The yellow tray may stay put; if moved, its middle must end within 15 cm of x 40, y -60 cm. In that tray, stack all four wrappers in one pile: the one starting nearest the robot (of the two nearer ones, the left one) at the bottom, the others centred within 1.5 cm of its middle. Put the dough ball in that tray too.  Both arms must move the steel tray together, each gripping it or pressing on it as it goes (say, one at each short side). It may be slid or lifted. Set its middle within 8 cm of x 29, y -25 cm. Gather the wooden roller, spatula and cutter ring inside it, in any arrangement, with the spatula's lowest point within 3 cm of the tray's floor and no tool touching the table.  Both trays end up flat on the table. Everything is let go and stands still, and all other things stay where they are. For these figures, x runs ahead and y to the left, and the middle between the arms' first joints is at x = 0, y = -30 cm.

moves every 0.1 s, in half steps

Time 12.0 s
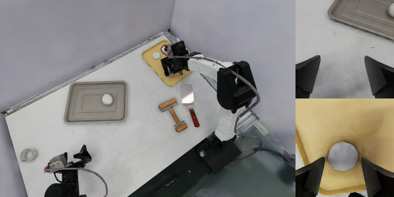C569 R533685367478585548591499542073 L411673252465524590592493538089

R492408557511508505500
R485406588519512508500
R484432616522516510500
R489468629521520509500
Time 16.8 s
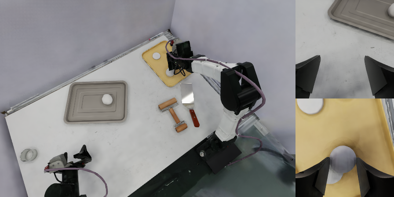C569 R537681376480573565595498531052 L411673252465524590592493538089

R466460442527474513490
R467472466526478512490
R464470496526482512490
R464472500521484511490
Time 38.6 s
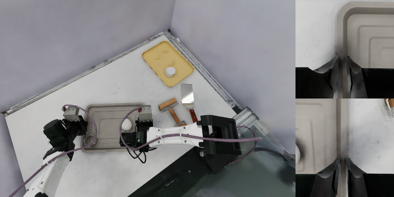C569 R497686279501579561600496504014 L414686286499566575600497504018

R542466454511506509490 L553462459511502505490
R532472466511504512490 L543468471513504506490
R526476474510504511490 L539472477512502503490
R517480485510504511490 L529476485512502503490
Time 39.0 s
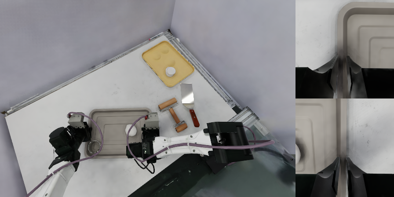C569 R503686272501579562600497502014 L420686280499565576600498503017

R508484491509502508490 L523482491509502504490
R502484497507502507490 L517482497508502503490
R501484498506500506490 L514482497
R501484498504500505490 L514482497
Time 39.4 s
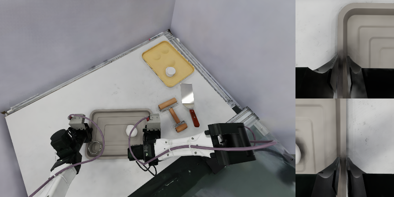C569 R504686271500578563600499502013 L420686279499563578600499503018

R500484500504500505490 L514482497
R500484500505500503490 L514482497
R501484498505500503490 L514482497
R500484500 L514482497
R500484500 L514482497
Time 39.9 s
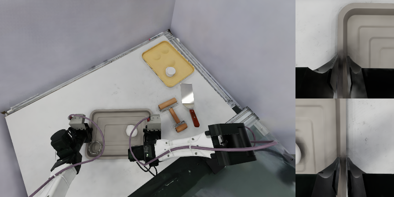C569 R504686271500577564600499501013 L420686279499563578600499503018

R500486500 L514482497
R499486502 L514482497
R496488502 L511482498
R494492506 L508482498
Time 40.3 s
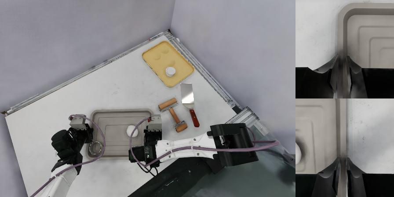C569 R505685271500577564600499501013 L421686279499563578600498503018

R492494505 L507482500
R490496505 L503482502
R490496505 L501482506
R488496504 L500484507
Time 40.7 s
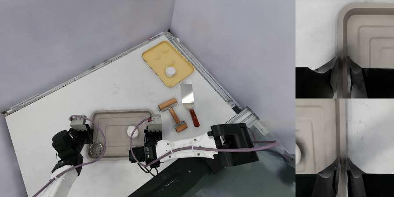C569 R506684271501577564600498501013 L422686278498564577600498504018

R488496504 L502484508
R488496504 L501484510506502502490
R488498504 L501484510506504502490
R489498502 L501484510506504502490
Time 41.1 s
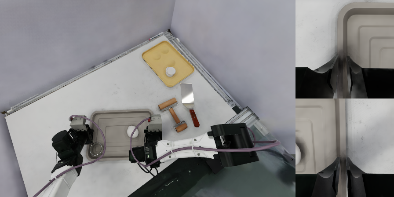C569 R506684271501577564600498502013 L422686277498564576600498504018

R489498502 L501484513506504502490
R492496502 L501486513506504502490
R492500502 L501490513506504502490
R492504502 L501494513506504502490
R492512502 L501498513506504502490
R492520502 L501500513506504502490
R492522502 L501500513506504502529
R492524502 L501500513506504502529
R493526500501500503534 L502502511506502499526
R505528496497500498535 L495502508504496498500
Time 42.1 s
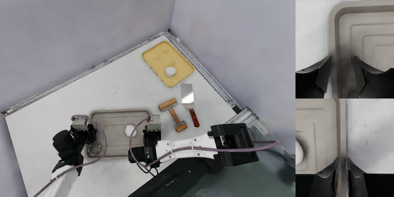C569 R502683272496574567600504502029 L423686278500564577600500500045

R510530492494500494531 L493502507505494496500
R524534489490500489500 L491502506504494498500
R530536486488500485500 L492504505502494497500
R530536486488502485500 L493508500499494497500
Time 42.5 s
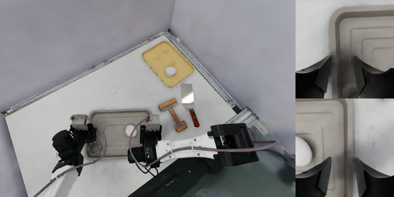C569 R500683273493573568600507503046 L423684279500562579600500500045

R530534486488500485500 L492512497498494496500
R525528488490500486500 L493498496
R519520489492500490500 L493482496
R512496493494500494500 L495450490
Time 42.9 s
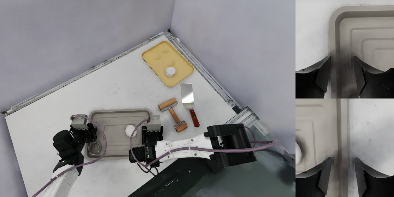C569 R503687271497576565600502502046 L423685279500562579600498501045

R508478495 L493422481494498501500
R500446500498492496500 L488400449489498502500
R489416502498484499500 L480384425486498503500
R460398507495456504512 L471402380476498504500
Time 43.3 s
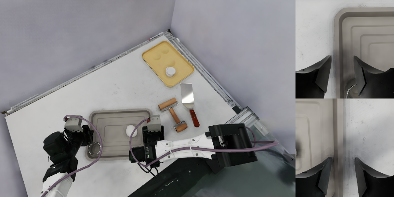C569 R505684271498577564600497507047 L421674273499564576600498503045

R435390512491434506512 L470430349467498502500
R420406517488410504526 L477460327458500499500
R404424516489394502518 L483476317454504496500
R391440513487384501523 L490486311453506495500
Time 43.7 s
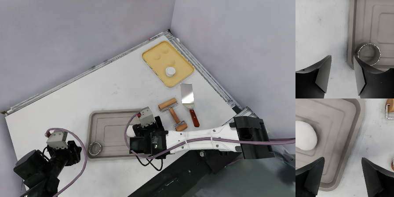C569 R499675274481583553591495541075 L414667250495575566600499509045

R386446509489376502512 L491488313454508496500
R380446505489372502509 L494490319456508498500
R372446505491370506500 L497492326459510497500
R380468500494382506500 L504494362466512497500
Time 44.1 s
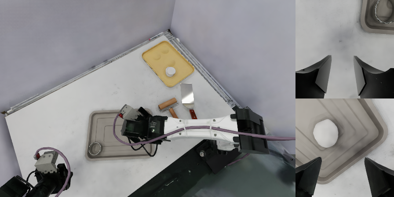C569 R487671276464588529556496583085 L410667225494586550599499513045

R397494500495392504500 L506494392472514496500
R424512496497422508500 L512492434481514500500
R438516496498446511500 L512488460487512501500
R449502498501468517500 L509484475492510502500
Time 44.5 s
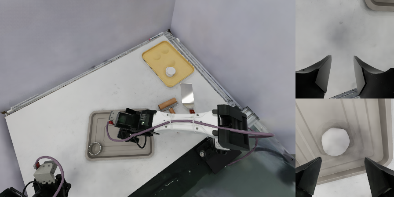C569 R482677276462592513525497597085 L410668217498590544600498509045

R452492500501480520500 L508484481493506503500
R457484503501490520500 L505482482493504503500
R463484502501494517500 L504482483493504503500
R469486504500496514500 L503484485
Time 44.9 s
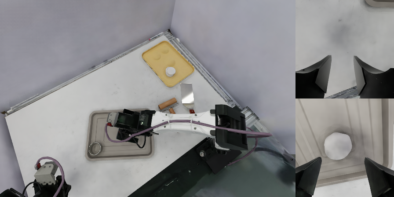C569 R480678276459591510518498598085 L411667216498590543600499507045

R472486503500498514500 L502488489
R472486503500498514500 L503496492
R472486503500498514500 L503500495
R476488504500498512500
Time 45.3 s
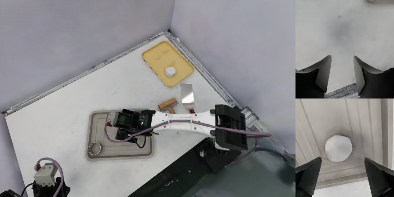C569 R478677276456589510518498598085 L411666214498591541600499506045

R482490502499498509500
R489492502
R494494501 L498500503
R497496501
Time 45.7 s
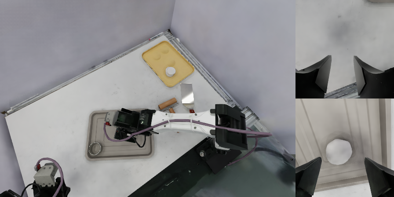C569 R476677276454588509517499599085 L411666214498591541600499506045

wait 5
R501502496
R501506491
R502524487500498500500
R503540481500496500500
R505558484
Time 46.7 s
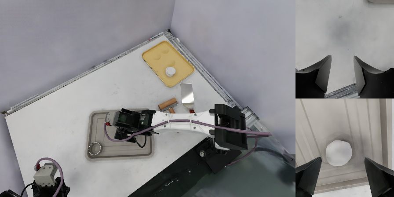C569 R476679276453588509517499599085 L411666214498591541600500506045

R504568486
R499562487
R496554488
R495538490
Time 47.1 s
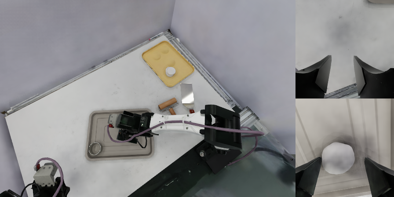C569 R477687276454588509517499599085 L411666214498591541600500506045

R495528490
R498520489502498501460
R500518488500498500460
R503516488501498498460
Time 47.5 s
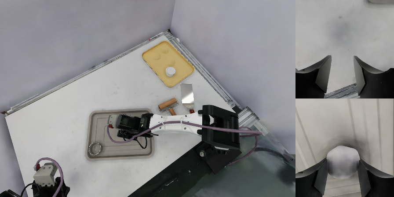C569 R476688276452587508516499599052 L411666214498591541600500506045

R505516492501498496472
R505516492501498496475
R505516492501500496475
R505502492501500496475
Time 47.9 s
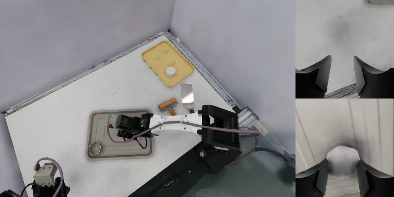C569 R476688276452587508516499599051 L411666214498591541600500506045

R507488493
R509454494
R511422498
R525394524499508497490
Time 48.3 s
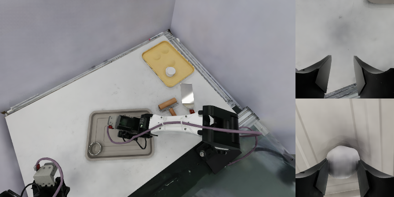C569 R477687275456589508516499599051 L411666214498591541600500506045

R533368552501514503490
R550364599502528508490
R566372641502538508490
R582400666503544507490
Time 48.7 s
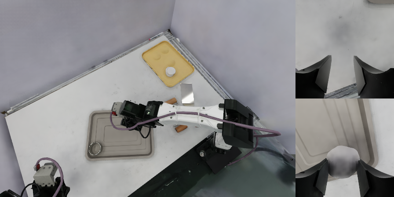C569 R484674289457589514529499596051 L411666214498591541600500506045

R590422669502544504490
R592436663502542504490
R588440658501542506490
R584440660503542507490
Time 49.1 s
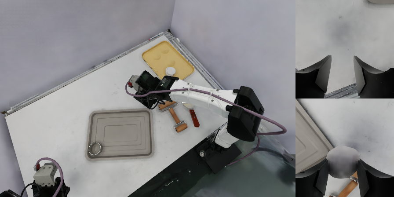C569 R500671315464590525553498585051 L411666214498591541600500506045

R581440665503542509490
R581450665505540508490
R583470665502540504490
R587486660499540502490
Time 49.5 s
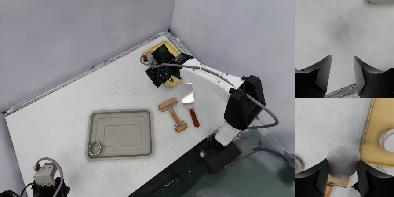C569 R511666339468588534570498571051 L411666214498591541600500506045

R587488660499540502490
R586490661501542503490
R586490661502542504490
R582498652502542504490
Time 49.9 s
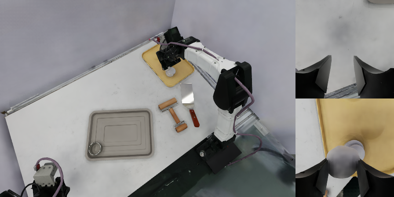C569 R526670369477588541586498552051 L411666214498591541600500506045

R581508639501540503490
R566520608499534502490
R553528580500528500490
R534530544500520500490
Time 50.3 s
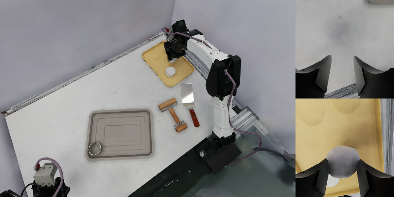C569 R536679386483589542593499538051 L411666214498591541600500506045

R521526526502514501490
R508508520506510502490
R506496520508508503490
R505492515508506503490
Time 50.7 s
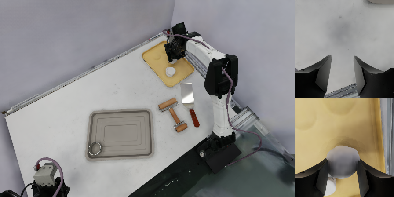C569 R537683387484589542593500536051 L411666214498591541600500506045

R508492513506506502490
R508492510504506501490
R508488510504506501490
R508486510504506501490
R508486510504506501490
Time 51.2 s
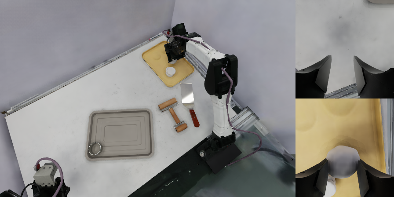C569 R537683387484589543593500535051 L411666214498591541600500506045

R506486509504506501490
R504486505
R504486505
R502488504
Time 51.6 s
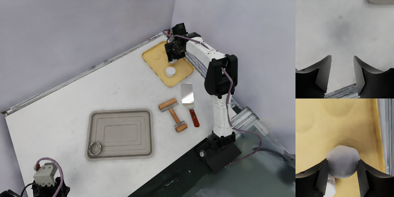C569 R537683388485589544594499534051 L411666214498591541600500506045

R501488503
R502488501
R502490501
R502490501
R502490501
R500490500
R500490500
R502490501
R502490501
R502490501
R500492500
R500496500
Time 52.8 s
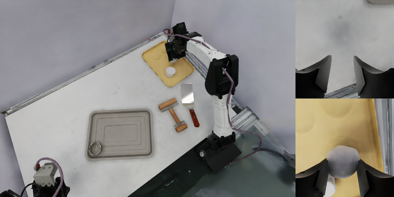C569 R537682388485588545594499533051 L411666214498591541600500506045

hold
R498504499
R498504499
R498504499
R498504499
R498504499
R500504500
R498504499
hold
R498510499
R500514500
R500526500
R500536500
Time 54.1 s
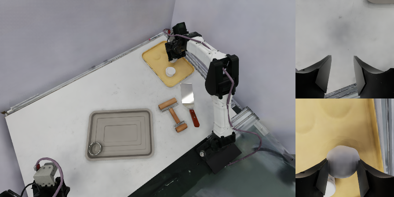C569 R538682388485588545594499533051 L411666214498591541600500506045

R500536500
R499532502
R498524503500500500527
R498522503500500500527
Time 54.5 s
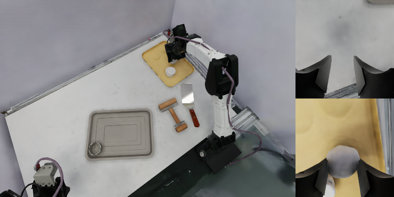C569 R537684388485588545594499533063 L411666214498591541600500506045

R499522502498500499524
R499522497
R501524496
R501524496
R501524496
R501524496
R501522496
